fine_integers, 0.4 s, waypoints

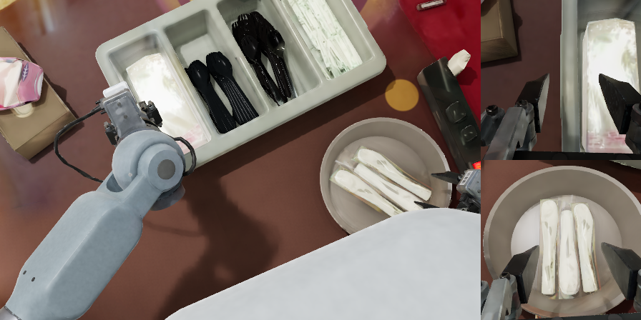R 148 -368 138, 57 36 -74, 53 -85 0, 60. L 491 68 167, 59 4 -81, 7 -100 0, 45. Camera 102 19 1191, 21 -9 -97, -40 -92 0
14786,-36754,13759,-26497,-7624,-10212,5967,49119,6784,16657,-29711,-998,-9648,4499

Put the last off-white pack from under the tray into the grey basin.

done
